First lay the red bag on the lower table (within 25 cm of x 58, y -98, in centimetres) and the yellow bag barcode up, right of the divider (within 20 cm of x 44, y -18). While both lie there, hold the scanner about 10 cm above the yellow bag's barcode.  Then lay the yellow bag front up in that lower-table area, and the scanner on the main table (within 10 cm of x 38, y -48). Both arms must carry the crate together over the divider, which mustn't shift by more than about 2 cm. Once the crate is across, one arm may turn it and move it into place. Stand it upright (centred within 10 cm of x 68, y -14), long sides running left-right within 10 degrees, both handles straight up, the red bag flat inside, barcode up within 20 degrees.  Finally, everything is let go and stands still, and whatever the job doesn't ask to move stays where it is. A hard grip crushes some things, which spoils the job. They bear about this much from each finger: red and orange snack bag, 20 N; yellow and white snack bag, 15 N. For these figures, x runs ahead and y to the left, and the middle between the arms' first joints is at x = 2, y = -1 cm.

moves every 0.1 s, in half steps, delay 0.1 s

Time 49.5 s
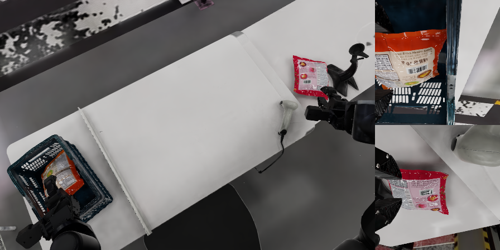C571 R641749369508564576505423564030e634630283 L384738273460579546451439562083e423662167

L499488502e504504491
hold
hold
hold
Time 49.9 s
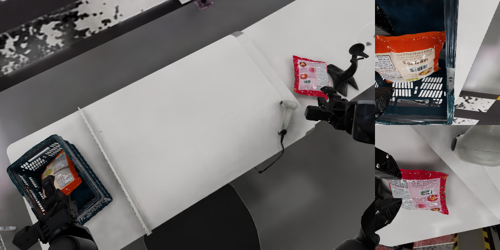C571 R641749369508564576505423564030e634630283 L383735274460577549452436560076e423662164

L492514503507502490500
L481530503510502483500
L473520492506498492500
L479518497504498495500
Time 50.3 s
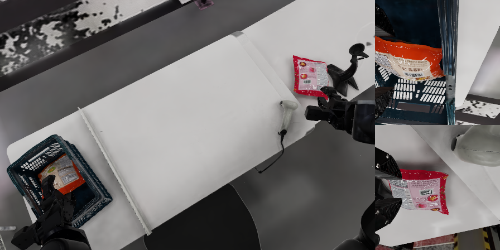C571 R641749369508564576505423564030e634630283 L382738275466577553448437558076e423662163

L489524506502500495500
L485526504502500495500
L490516508502500496495
L490512507500498500495
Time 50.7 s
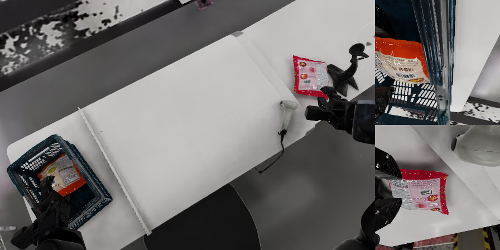C571 R641749369508564576505423564030e634630283 L380742275469578555446438557076e424663164

L493510510502500501494e511516509
L496512509502500501495e511516509
L494514504
L495512506
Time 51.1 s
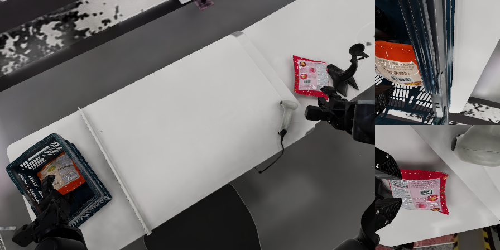C571 R641749369508564576505423564030e634630283 L379745277469577555446438556070e425665166

L496506505500500500494
L498500504500500500495
L498498504499500502494
L498498504500500500494
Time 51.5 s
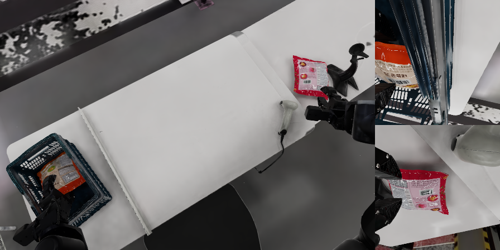C571 R641749369508564576505423564030e634630283 L378746277469577555446438556066e426666167

L499498502500500500494
L497498501500500500494
L497498501500500500494
L497498501500500500494
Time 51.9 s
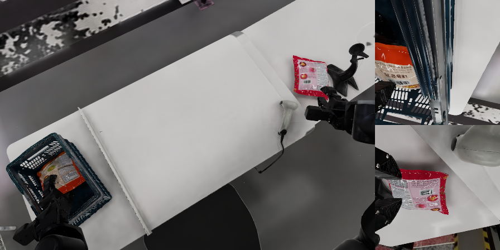C571 R641749369508564576505423564030e634630283 L379746278469578555445438557061e426666167

L500500500500500500494
L500500500500500500494
L500500500500500500495
L500500500500500500507
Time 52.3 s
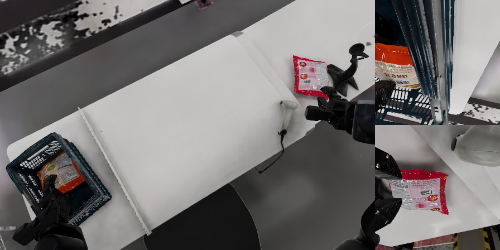C571 R641749369508564576505423564030e634630283 L378746278469577555446438556058e425666167

R500476500500512511514 L500480500485508500505
R500454500500524520514 L499460502470514500500
R499444502501530522525 L500446509467516501500
R490448498500530524518 L501444513468516503500
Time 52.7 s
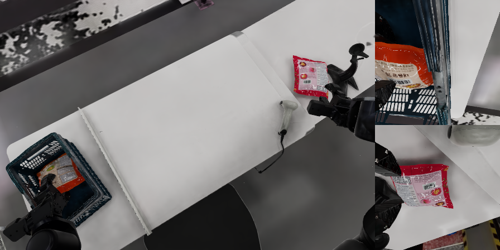C571 R642744369512565575519425563043e637626281 L378742277473585544449448569057e422662171

R483452494502528525520 L500442509466518502500
R478456490502528525512 L502444505467518501500
R471466481500528524507 L503444497468518499500
R464470477501528522500 L508444493469520497500
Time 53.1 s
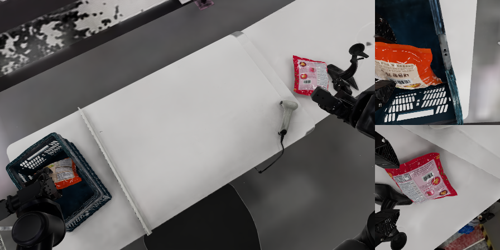C571 R639735367516568572545430556064e641619275 L379731277477594524459468586057e417655180

R459476473501528522500 L507438490470520498500
R456478471500526524500 L509434491472520498500
R463482475500522520500 L506430496484516502500
R470486478502518516500 L504426502494514504500
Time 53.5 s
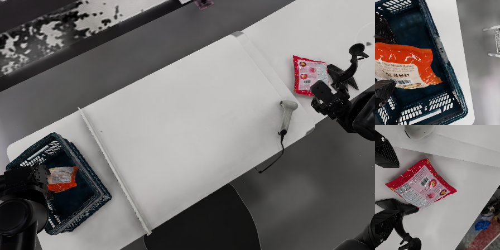C571 R632730361519570568566439544065e644617272 L381719274482598506471488595056e414648186

R472488479500518515500 L503426499494514504505
R482492486500512509500 L504450502497510503500
R481492489500510509500 L504450502499508502500e486462498
R480496482501516513500 L504440495495512502500e482452496
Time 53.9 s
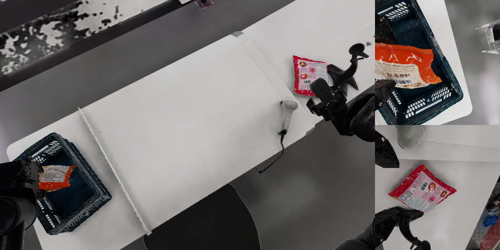C571 R627728358520572567575445537065e645616270 L382707274480598505479491597055e412643186

R476494480501518513500 L498420499495514506500
R483498484500512509500 L504446502497510503505
R482500486500510511500 L503448499497508503500
R481502478499516513500 L504438495494512504505
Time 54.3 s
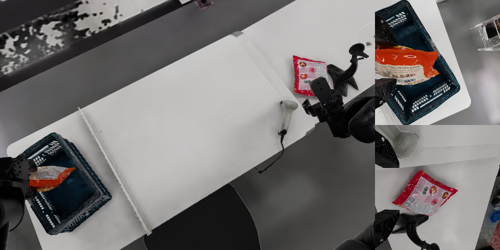C571 R623727354521573565584452527065e645616270 L383694273479598503487495599051e409632185

R477500479501518513500e498494505 L501422498495514506500
R481502483500512511500e498494505 L499448497496510505505
R477508479499516513500 L512458499497512503500
R500500500500500500500 L500500500500500500505
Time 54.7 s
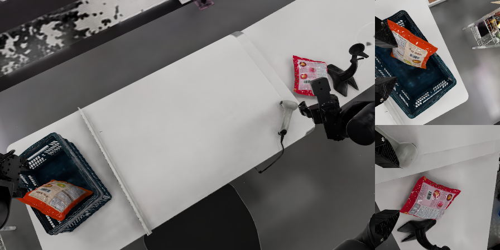C571 R619727351521575562589459518065e645615270 L383683273477597502494497600047e407621185

R500500500500500500500 L500500500500500500500
R507498499501508503500 L506506492496502498505
R497500497 L505498498
R499502497 L500500500500500500505
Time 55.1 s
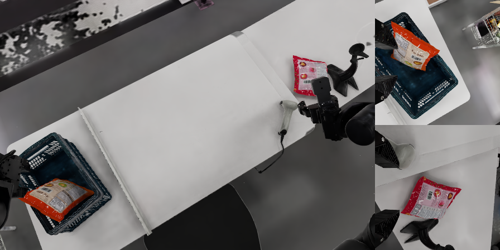C571 R619727351522575562591462514065e645615270 L384682272477597501496498600041e407619185

hold
L502500501500500500505
hold
L502500501500500500505
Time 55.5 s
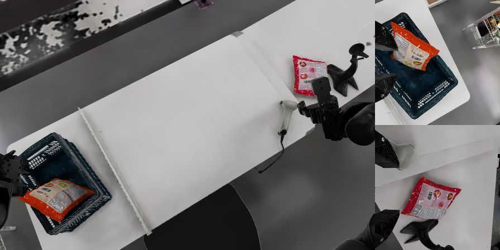C571 R618727351522575562591462514065e645615270 L384682272477597501496498600036e407619185

hold
L502500501500500500505
hold
L500500500500500500505
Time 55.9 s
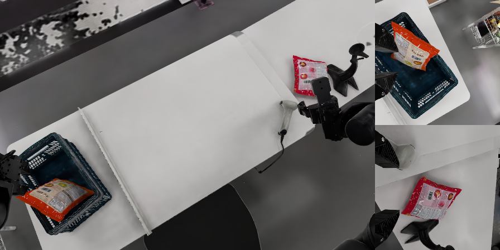C571 R618727351522575562591462514065e645615270 L384682272477597501496498600032e407619185

hold
L500500500500500500505
hold
L500500500500500500505
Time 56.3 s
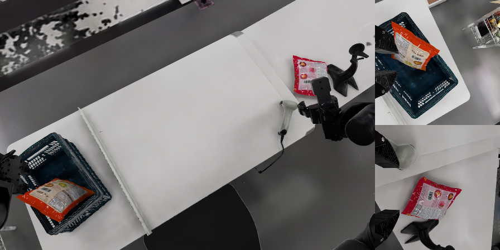C571 R619727351522575562591462514065e645615270 L384682272477597501496498600027e407619185

hold
L501500498500500500505
hold
L498500499500500500505
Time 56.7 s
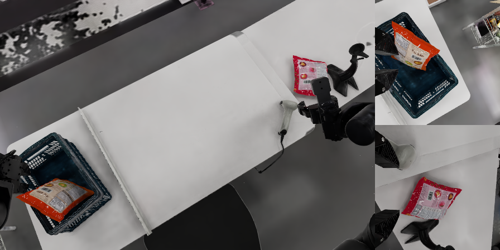C571 R618727351522575562591462514065e645615270 L385682272477597502496498600022e407619185

hold
L498502499498500499505
hold
L502500501500500500505
